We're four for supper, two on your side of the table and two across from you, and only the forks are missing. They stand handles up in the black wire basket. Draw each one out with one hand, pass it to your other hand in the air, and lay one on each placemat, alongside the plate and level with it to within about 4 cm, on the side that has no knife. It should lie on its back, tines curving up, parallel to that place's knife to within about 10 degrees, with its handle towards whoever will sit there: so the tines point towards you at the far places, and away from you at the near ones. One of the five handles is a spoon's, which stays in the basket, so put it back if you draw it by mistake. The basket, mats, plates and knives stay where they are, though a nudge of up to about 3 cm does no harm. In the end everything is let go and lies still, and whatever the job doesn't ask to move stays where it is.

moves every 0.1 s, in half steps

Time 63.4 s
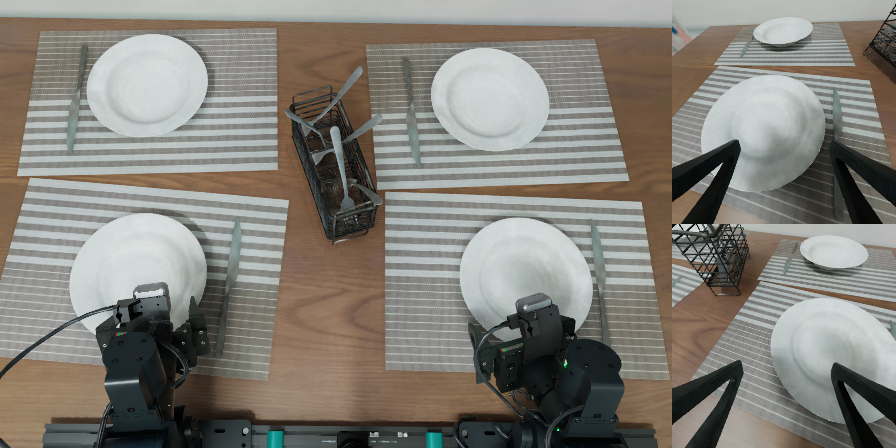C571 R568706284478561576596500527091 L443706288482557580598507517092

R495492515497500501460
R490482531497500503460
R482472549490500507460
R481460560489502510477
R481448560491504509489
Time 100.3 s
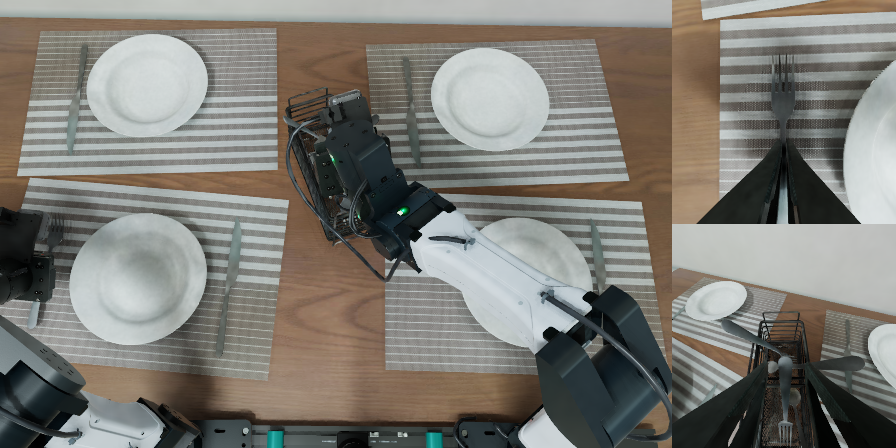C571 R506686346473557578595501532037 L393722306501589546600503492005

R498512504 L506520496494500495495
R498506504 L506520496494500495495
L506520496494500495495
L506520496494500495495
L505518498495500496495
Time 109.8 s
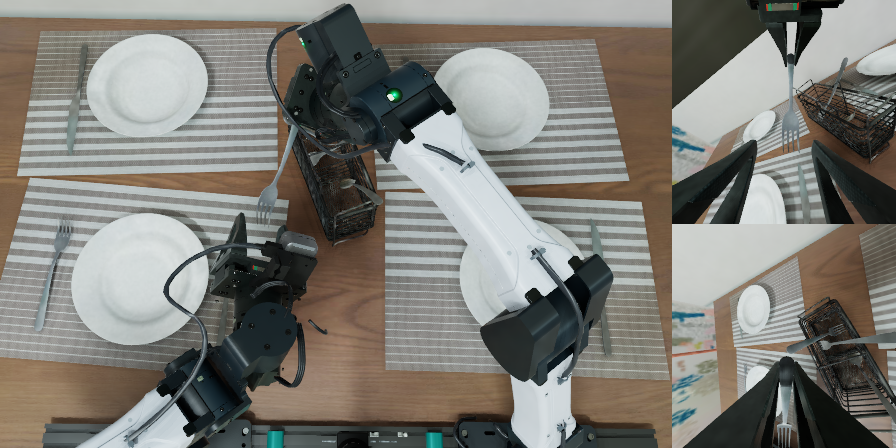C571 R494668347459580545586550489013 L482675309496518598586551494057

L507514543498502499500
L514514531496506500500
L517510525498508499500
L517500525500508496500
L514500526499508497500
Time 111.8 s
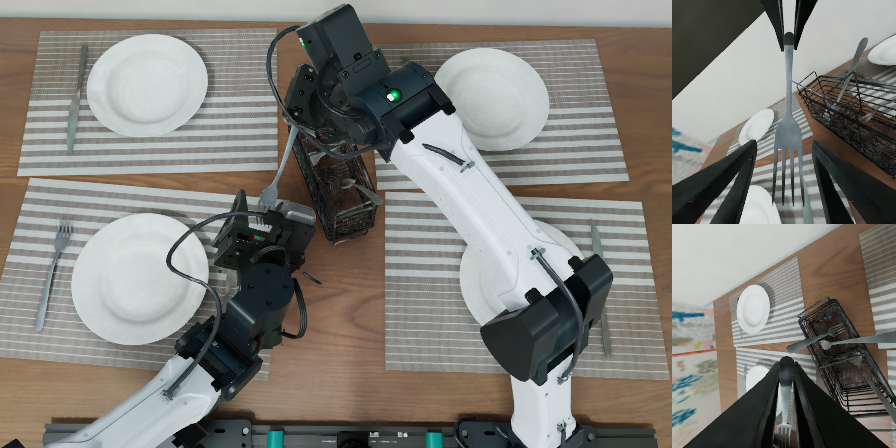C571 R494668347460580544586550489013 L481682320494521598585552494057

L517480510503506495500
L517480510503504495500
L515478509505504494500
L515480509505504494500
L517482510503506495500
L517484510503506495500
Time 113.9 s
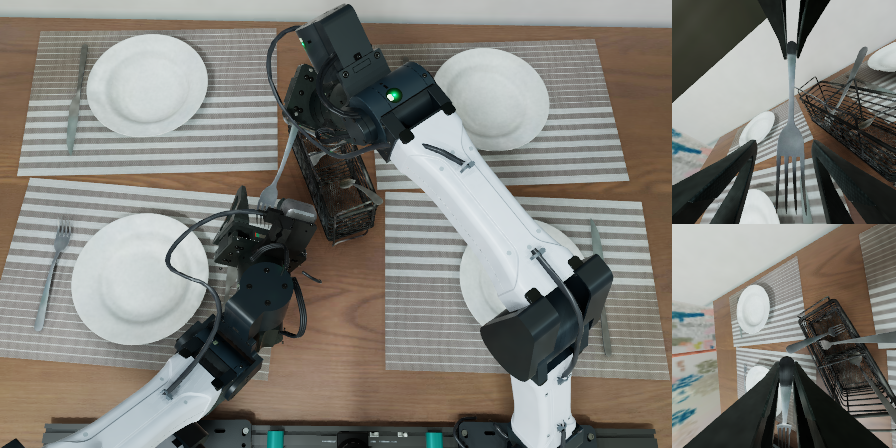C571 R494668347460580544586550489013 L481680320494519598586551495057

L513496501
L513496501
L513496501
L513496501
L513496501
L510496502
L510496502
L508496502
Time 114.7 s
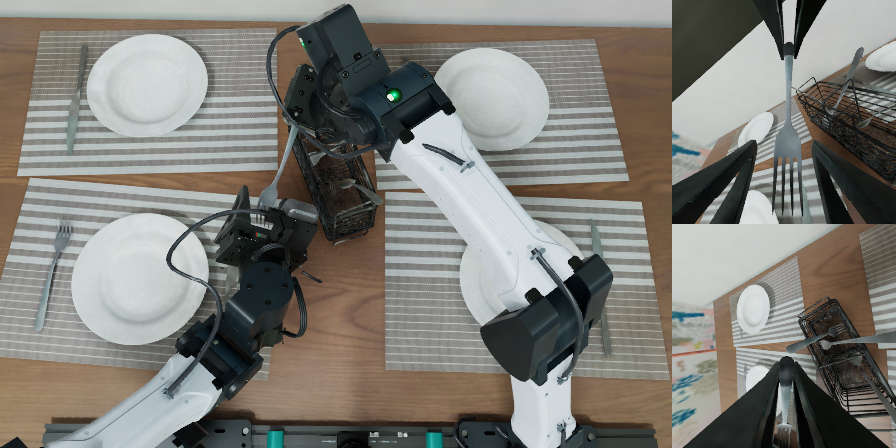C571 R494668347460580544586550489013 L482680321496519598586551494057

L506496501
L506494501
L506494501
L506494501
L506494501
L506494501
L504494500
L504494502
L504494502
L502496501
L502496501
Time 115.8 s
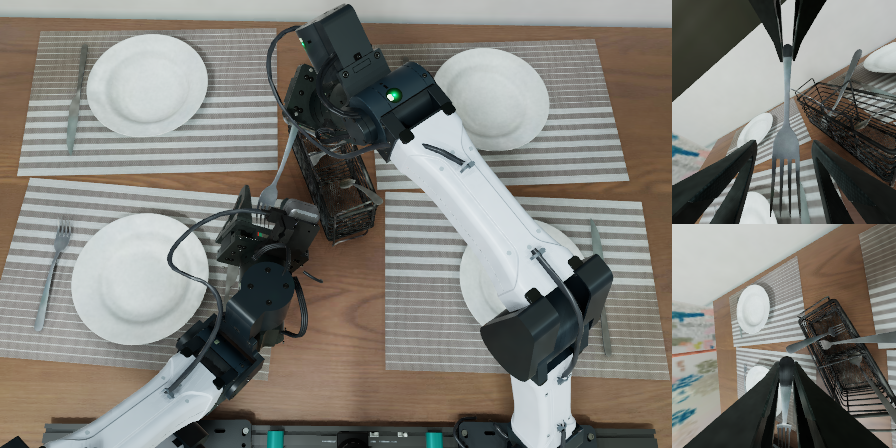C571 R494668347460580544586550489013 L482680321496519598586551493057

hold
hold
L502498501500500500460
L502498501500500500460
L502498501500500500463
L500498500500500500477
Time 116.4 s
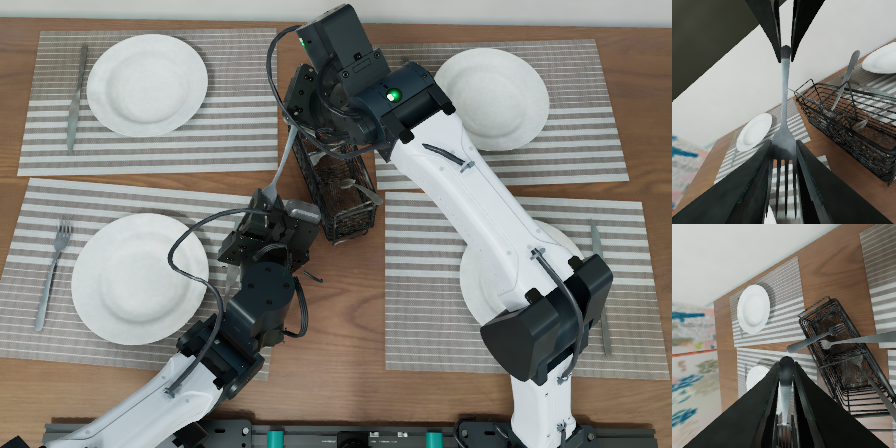C571 R494668347459580544586550488013 L483680321497519598586551493024

L500498500502500501477
L500498500502500501477
hold
hold
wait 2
R509486491500500500527
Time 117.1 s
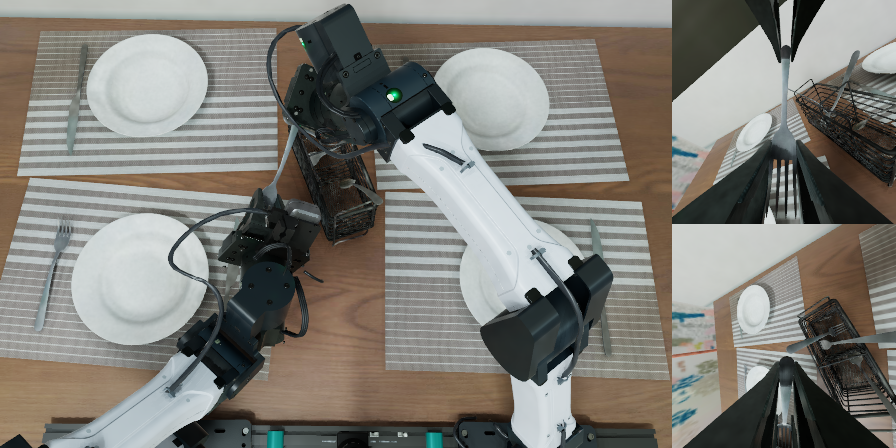C571 R494668347460580544586550488017 L483680321497519598586551493024

R517472483500500500527
R525452474500500500519
R529428471505500504500 L496504498
R537408473512496508500 L496504498
R546400473517494510500 L494504499
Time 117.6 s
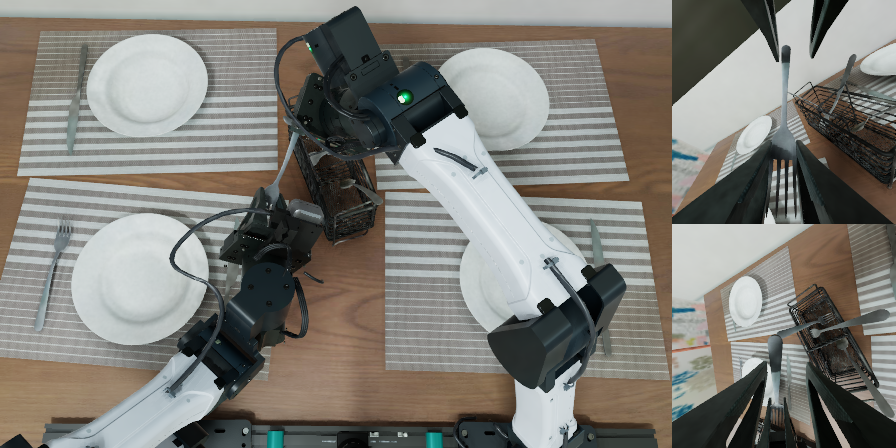C571 R498665341462583540588547487039 L484679321498518598585552492024

R557420476521486507500 L478506510496494494490
R570452482520484505500 L464508521492492490490
R568478492517482501500 L447514539489490482490
R560490490515480500500 L441512552488488473490
R546488491515480500500 L451510554487492470490
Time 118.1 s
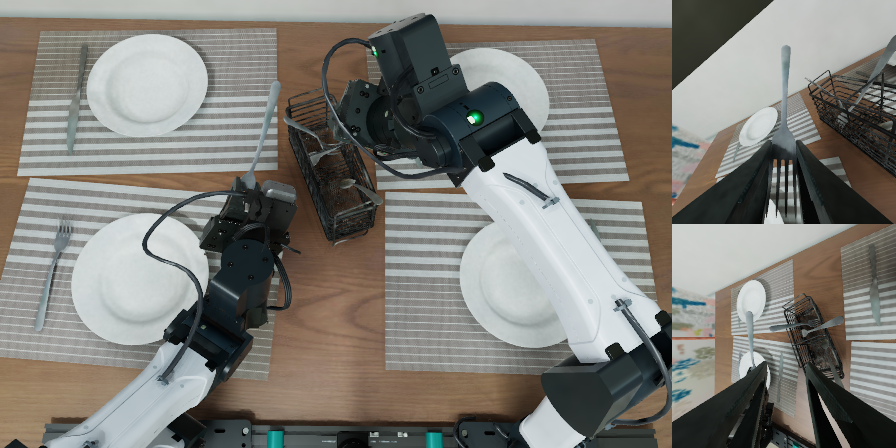C571 R510660337457579544587549499039 L474682326491524597588547496024

R543482489514480502500 L460524558483494470490
R542478491516480503500 L464528563481494469490
R544476492516482503500 L464534569479492468490
R532478493514486502500 L476524546488496474490
R532478493514486504500 L482526549486496474490
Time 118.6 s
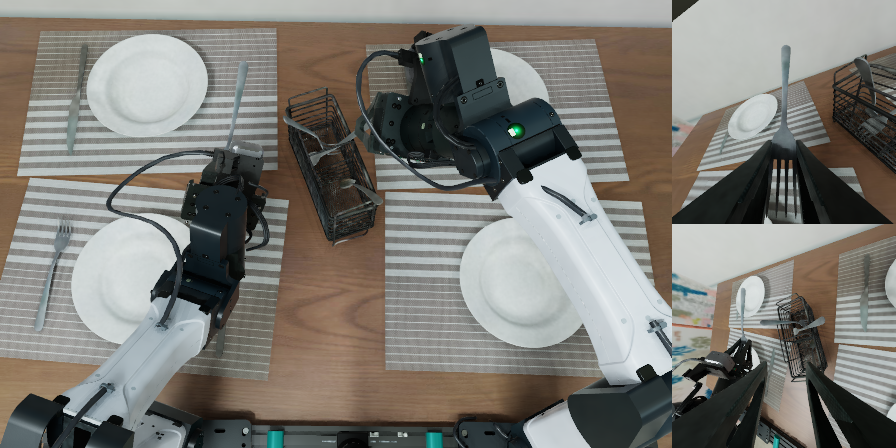C571 R518661335453577544587548510039 L466688338490537592594534497024

R536482493514484504500 L480534557482494472490
R545482492514482502500 L473540571479490470490
R531478495514486502500 L482530549485492475490
R528478493516484503500 L486532549487492476490
R530482492516484503500 L487538556482490476490
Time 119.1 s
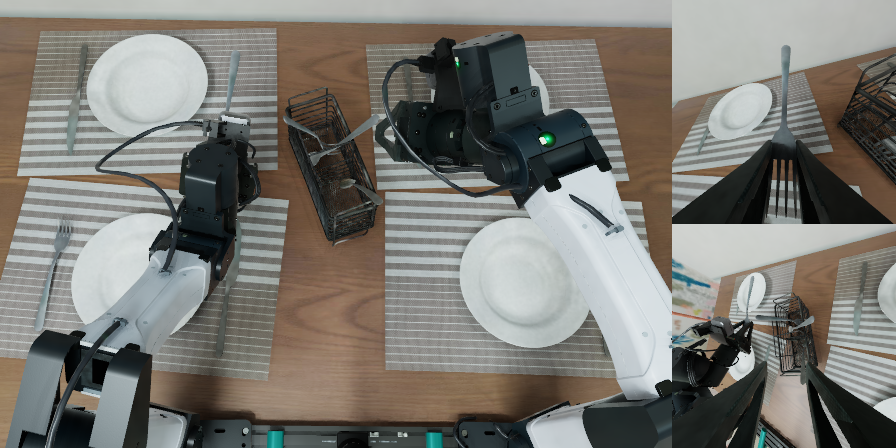C571 R524661334450575543586547518039 L463694348491548587597524497024

R542484491514484502500 L481550569477488474490
R531480495514486504500 L484536548483490479490
R532480493515484505500 L488534550484490477490
R534484489514484504500 L489538552483490479490
R536484490514484502500 L489542557481488478490
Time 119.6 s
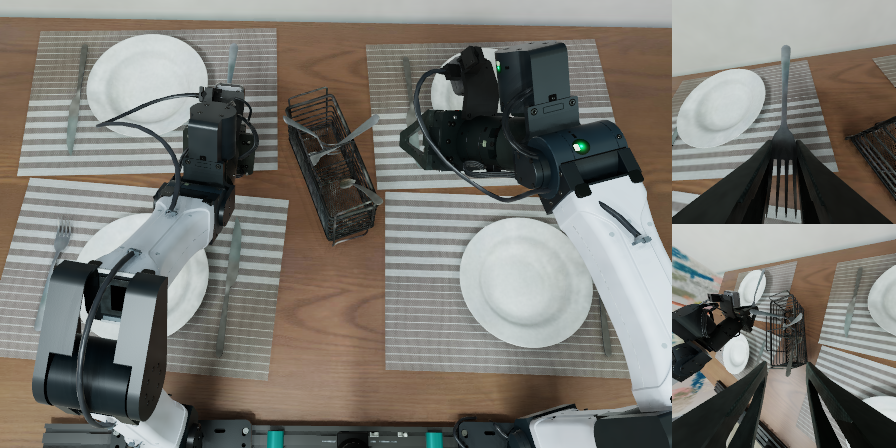C571 R532662333446573543584547527039 L462703360493561579599513499023

R526480492514486502500 L489538539484490482490
R527482490514486502500 L489530533488490483490
R527484488514486504500 L490524531490492484490
R529486489512486503500 L489526528491492487490
R522486490512488503500 L488526521490492489490
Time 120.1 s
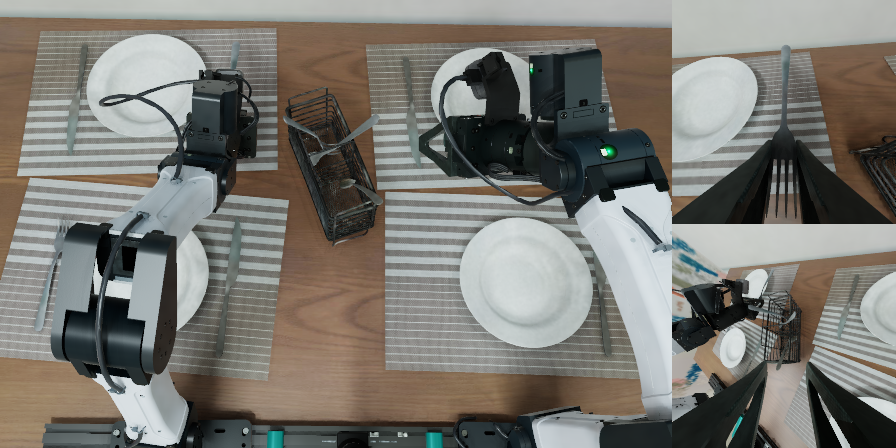C571 R537662332444571542582545534039 L463709367495567574600506501023

R518486491510488502500 L488524516491492491490
R515484492510490502500 L486518516493492492490
R517484492510492502500 L486518516493492490490
R518486491509492504500 L484520515493492492490
R519486491507492503500 L485522513491492491490
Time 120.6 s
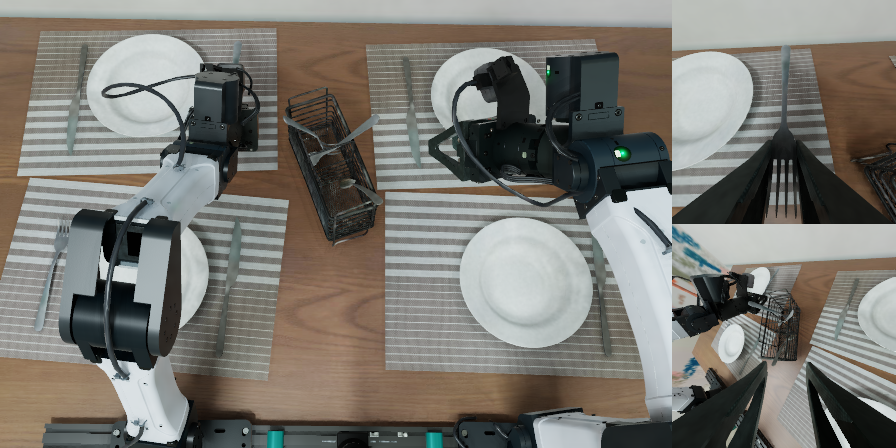C571 R540662331442570542581544539039 L463711370496570571600504502023

R515486492507494503500 L485520508493492492490
R509484495507494503500 L486514507494492493490
R504484495507496503500 L485510504496492494490
R506484496505498503500 L485510504496492494490
R506486496 L484512501495494496490
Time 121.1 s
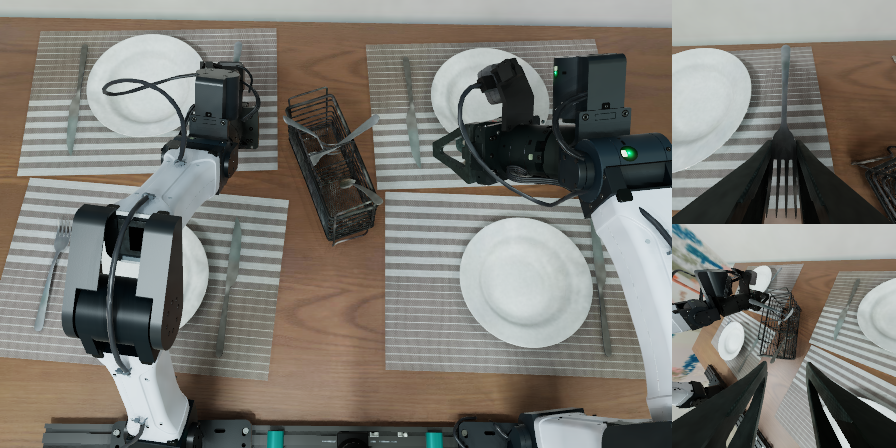C571 R541662331441569541580543542039 L463711371496571571600503502023

R506486496 L484512501495494496490
R505484498505500504500 L484512501495494496490
R505484498505500504500 L484512501495494496490
R505484498505500504500 L484512501495494496490
R505484498 L484512501495492496490
R505484498 L484512501495492496490
R503488497 L484512501495494496490
R501490498 L484512501495494496490
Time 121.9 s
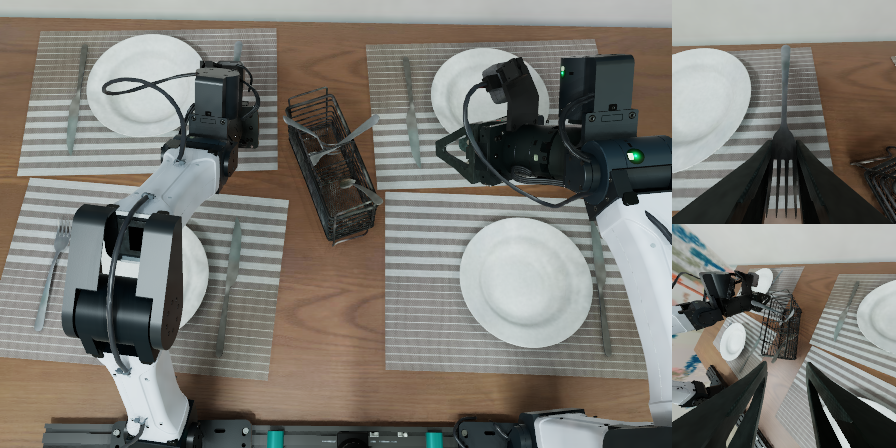C571 R542660331440568542579544542039 L463711371497571571600503502023

L484514501495494496490
L484512501497494497490
L482514501495492496490
L483512499495492496490
L485512500495492496490
L482512501497494497490
L482512501497494497490
L483512499497494497490
L485512500495494496490
L485514500495494496490
L485512500497494497490
L485512500497494497490
L485512500497492497490
L482522509497492497490
L479532521497492497490
L479544530497492497490
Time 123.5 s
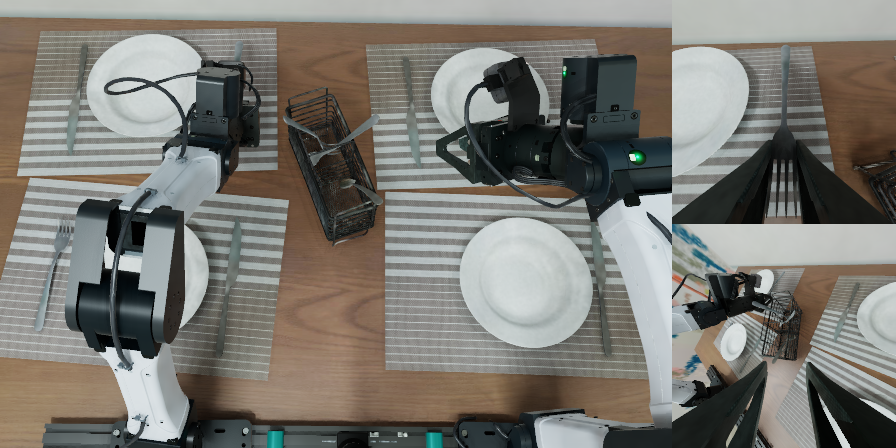C571 R542660331439567542579544543039 L463714372497571570600502502023

L478544529499492497490
L479532521499492497490
L480528515499492497490
L480524515500492496490
L481526513500492496490
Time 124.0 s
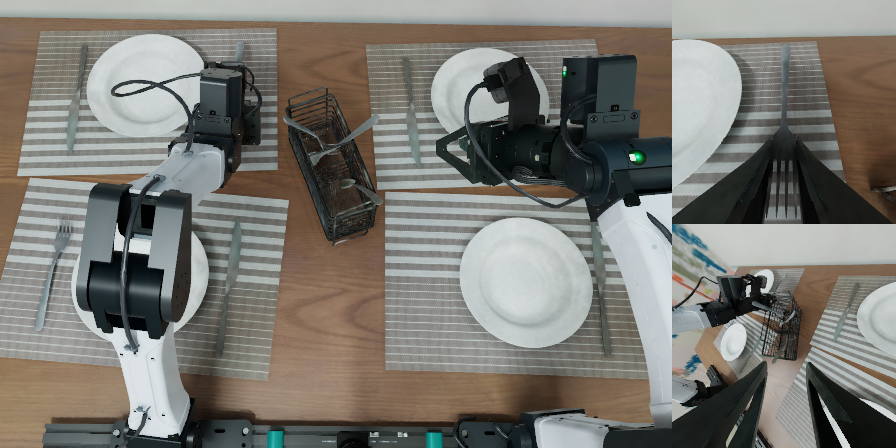C571 R542660331439567542579544543039 L463719376496570571600502503023

L480530510497492497490
L481524507497492497490
L480522506499492497490
L481522507499492497490
L480528504497492497490
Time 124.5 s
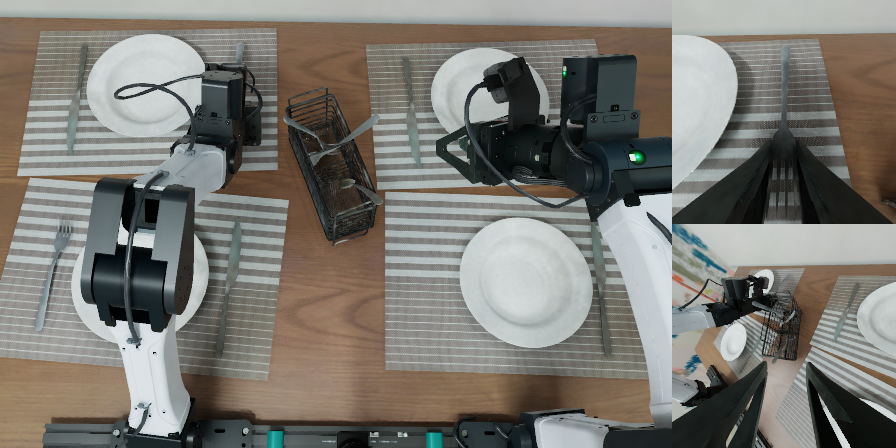C571 R542660331439567542579544543039 L463722377496570571600502503023

L480530500497494497490
L479522501497494497490
L479518497497492497490
L480520495495492497490
L482518496495494497490
L482520496495494497490
L482518496495494497490
L482518496495494497490
L482518496495494497490
L482518496495492497490
L482518496495494497490
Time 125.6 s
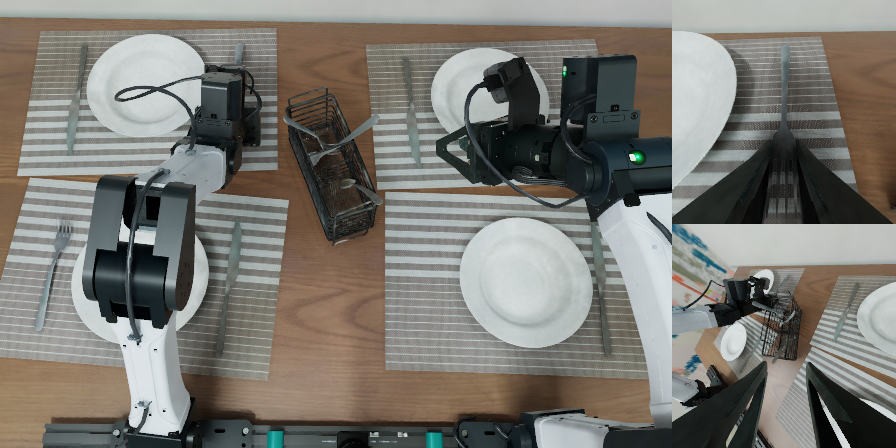C571 R542660331439567542579544543039 L462723378496570572600502504023

L484516497496494498490
L486514498497494497490
L488514497497494497490
L488514497497494497490
L488514497496494498490
L488514497496496498490
L488514497496496498490
L488514497496496498490
L488514497496494498490
L488514497496494498490
L490512498
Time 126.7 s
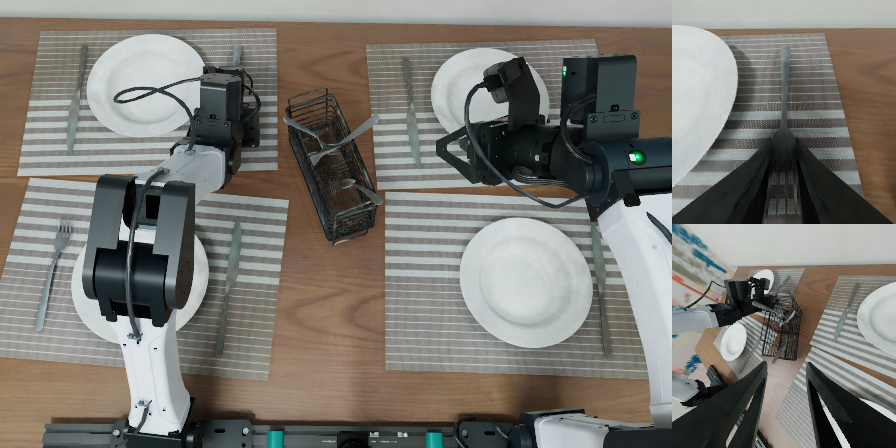C571 R542660331439567542579544543039 L462724377496570571600502504023

L490508498
L490508498
L492506498
L494506499
L495506497
L496506498
L496506498499498497514
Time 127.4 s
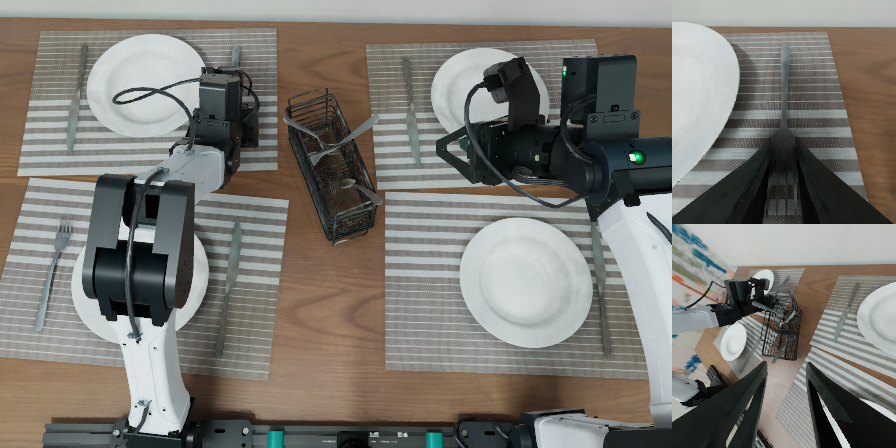C571 R542660331439567542579544543039 L461724377495570571600501505024

L495504497499498497513
L495504497498498499511
L495506497
L496504498
L496504498
L496504498
L496504498
L496504498
L496504498
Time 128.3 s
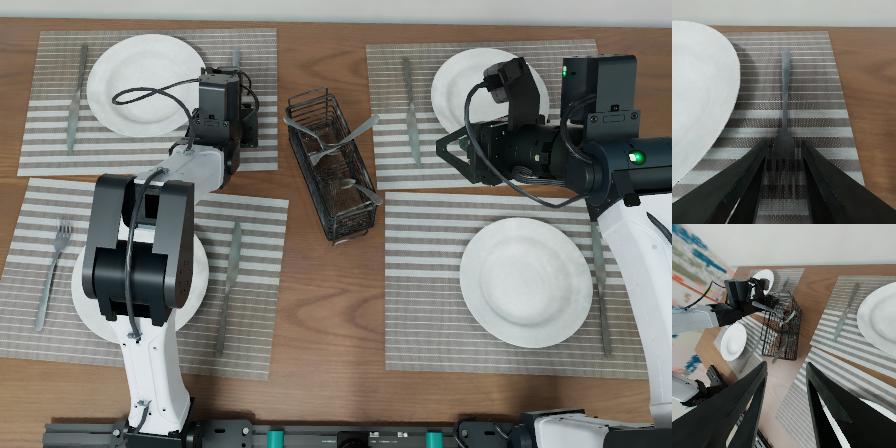C571 R542660331439567542579544543039 L461724377495571571600501506035

L496504498
L497504501
hold
hold
hold
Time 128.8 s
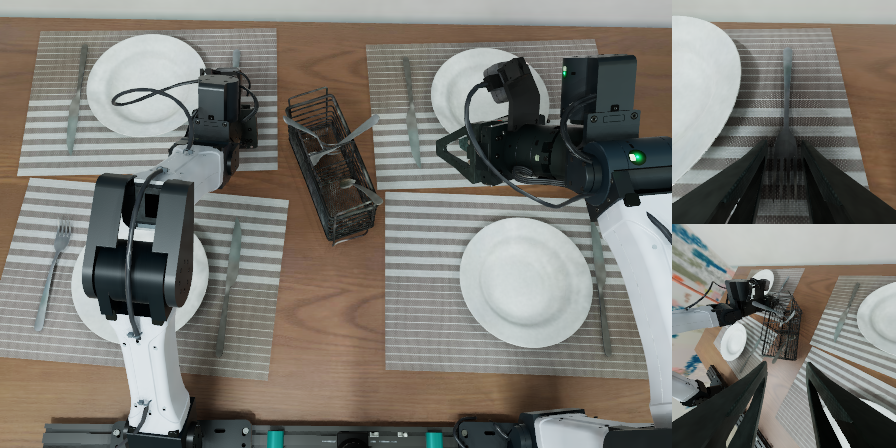C571 R542660331439567542579544543039 L460725377495571570600501506035

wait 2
L502478501
L506460501
L512418503
L518372508507500499500
L523332493517498492500
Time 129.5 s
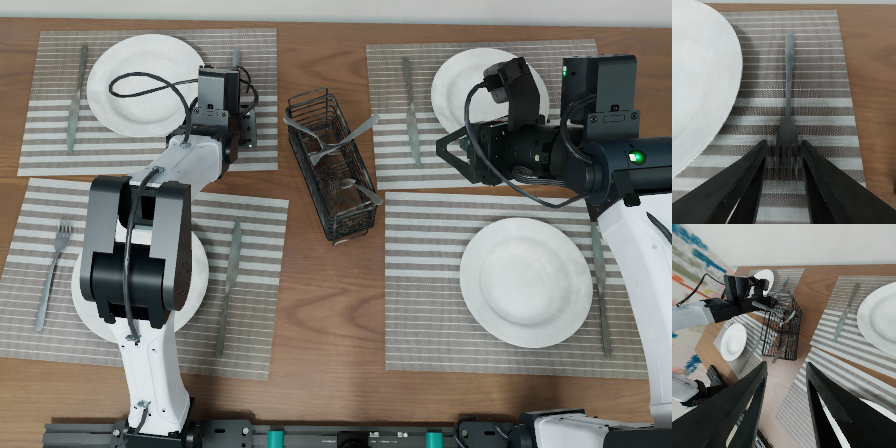C571 R542660331439567542579544543039 L460724374494578563600502507035

L520346500523498493500
L524348478522496490500
L528374440514496484500
L529374410512492479500
L530372393513490473500
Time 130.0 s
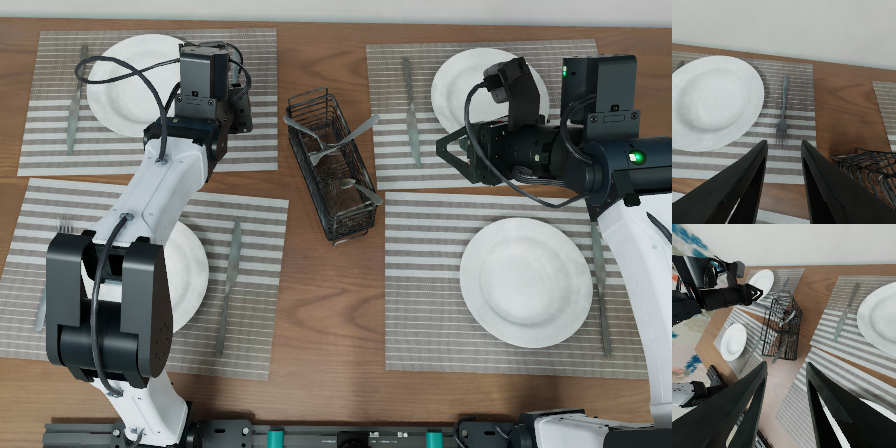C571 R542660331439567542579544543039 L462695366496572570599493512035

L533382387512488470500
L538398385508488468500
L543406383507486466500
L555414387507484461500
L565418389508480460500
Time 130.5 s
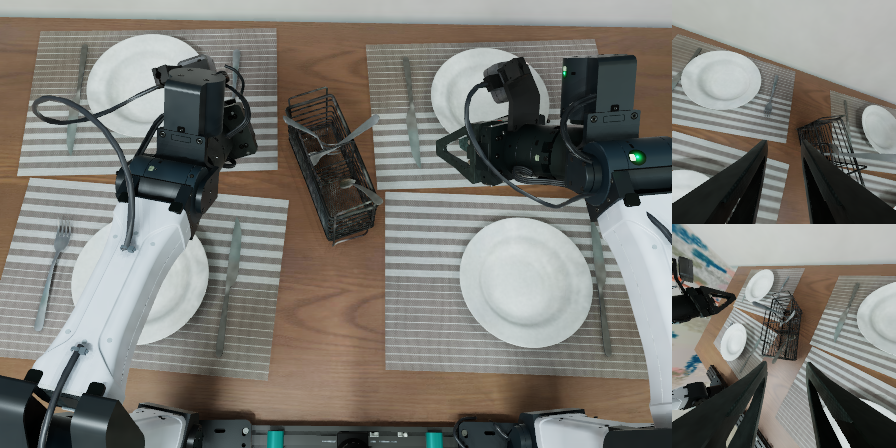C571 R542660331439567542579544543039 L470673345504568573594473520035

L576456421505478460500
L572492454504476467500
L557520476498474475500
L530524483498478486500
L519528498497482492500
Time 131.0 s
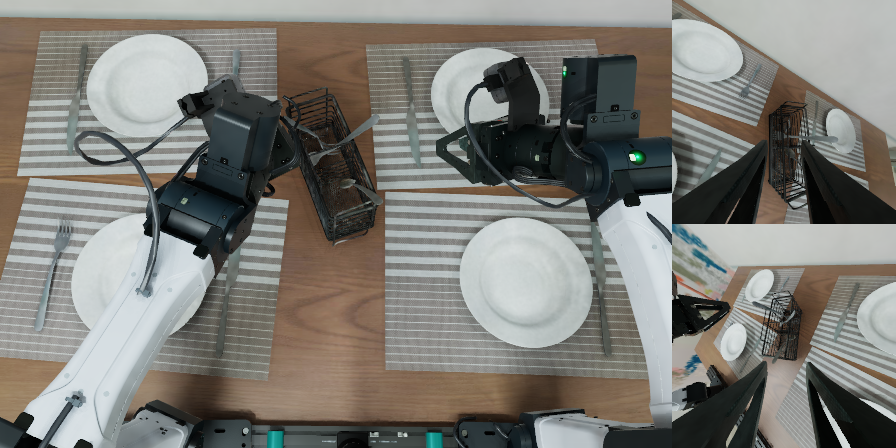C571 R542660331439567542579544543039 L483668338509565576585455529035

L514532504500486496500
L517536506498490499500
L517534501498494499500
L513532500
L511526496
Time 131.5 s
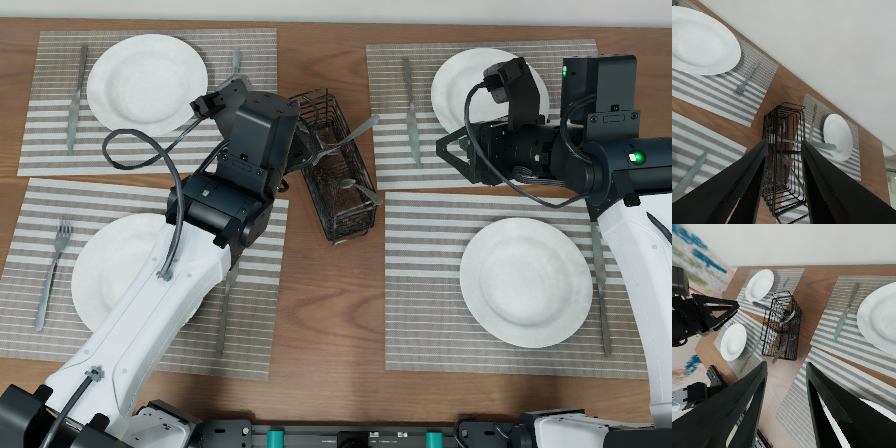C571 R542660331439567542579544543039 L487671341507564576581452533035

L509528495
L511528496498496504500
L510530498
L509528495
L503520493
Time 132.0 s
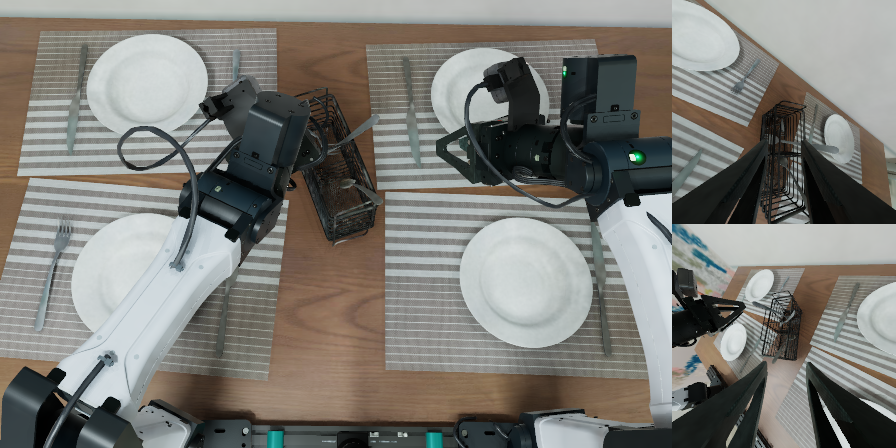C571 R542660331439567542579544543039 L488674342506565576581452535035

L502516490
L502514490
L502514490
L502514490
L502514490
L502514490
L500514491
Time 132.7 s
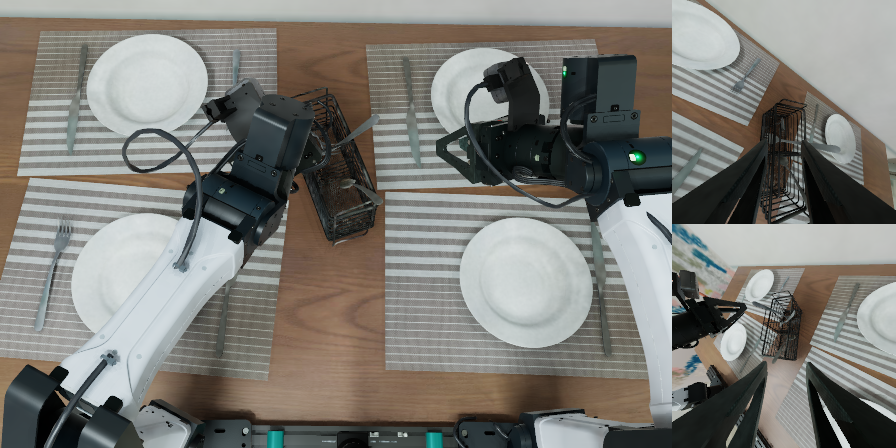C571 R542660331439567542579544543039 L489675342505565576581453535035

L498508495
L497502497
hold
hold
hold
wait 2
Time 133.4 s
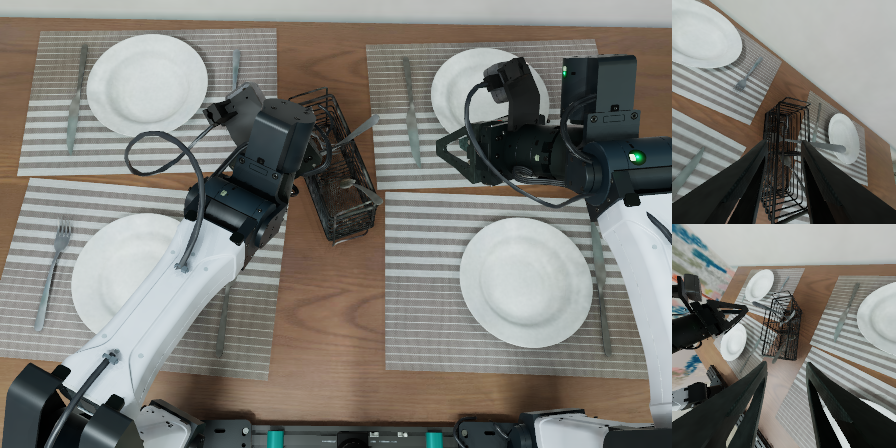C571 R542660331439567542579544543039 L488676342504566575581454535035

L501496498
L501494498
L501494498
L500494500
L500494500
L500494500
L500494500
L500494500
L500494500
L500494500
L503500512499496497494
L508506526500492496494
L511514538500490496500
L511516547501490494500
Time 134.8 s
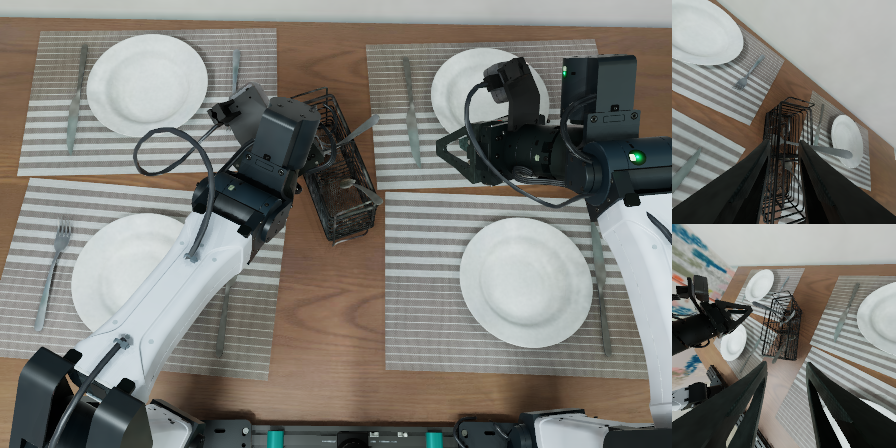C571 R542660331439567542579544543039 L489680344503567574580454538030

L510504540501492494500
L507498536503494495500
L503494537504496495500
L502498534504496495500
L503500532
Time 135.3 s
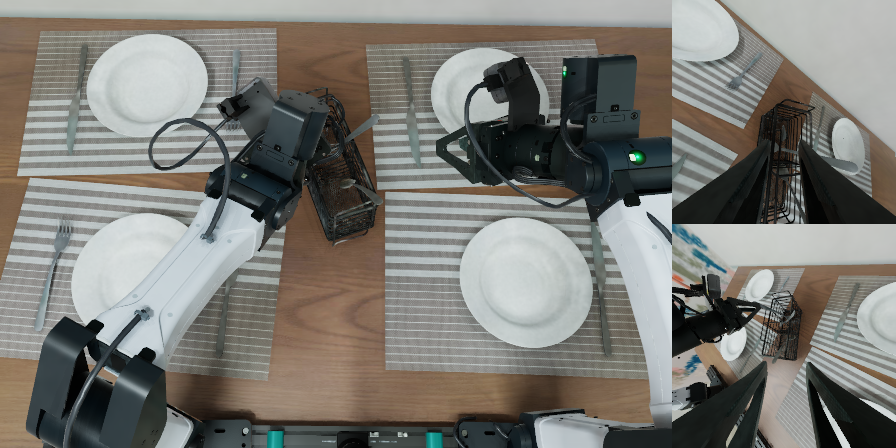C571 R542660331439567542579544543039 L491683348503567574579453539030

L500496529
L498496528
L497496530
L497498534
L496498531
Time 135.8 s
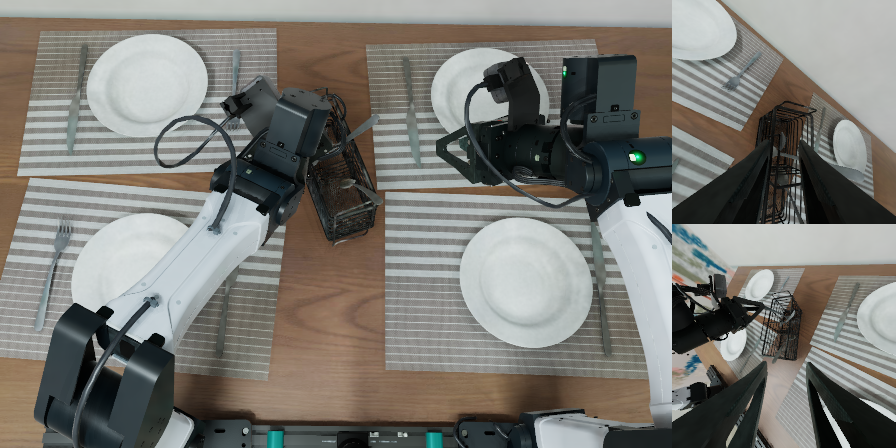C571 R542660331439567542579544543039 L491685350502567574579453539030

L497492525
L497488521
L498486519
L497486521
L497486521
L498486519
L498486519
L498486519
L498486519
L498486519
